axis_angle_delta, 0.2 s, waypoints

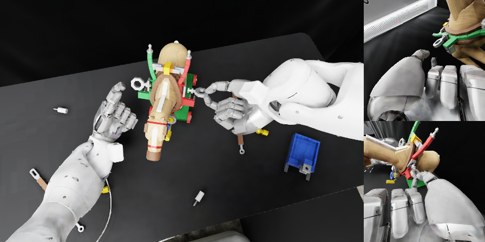R 502 -76 210, 63 76 -17, 48 -20 86, 5, tips -35 -93 189, -34 -104 189, -18 -80 94, 2 -81 88, 23 -81 82. L 567 131 186, 21 -63 75, 80 -33 -50, 17, tips -38 86 192, -37 110 192, -17 77 97, 3 78 91, 24 78 85. Camera 265 36 727, 33 -7 -94, -21 -98 0

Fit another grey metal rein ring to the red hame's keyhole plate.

right position: 0.0 0.2 -0.1; rotation: -0.74 -0.67 -0.05 0.5; gripper: 0.0; index: 0.0 0.0 0.0; little: 0.0 0.0 0.0
left rotation: 0.40 -0.53 0.74 0.1; gripper: 1.9; thumb: 0.0 0.1 0.0; index: 0.0 -0.1 0.0; little: 0.0 0.0 0.0
